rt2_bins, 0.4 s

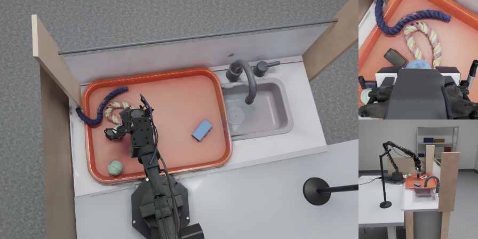R 212 73 168, 30 24 -92, 60 -80 -1, 36. Camera 0 1 947, 26 -7 -96, -7 -100 5

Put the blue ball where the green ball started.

0 158 152 127 149 102 134 255
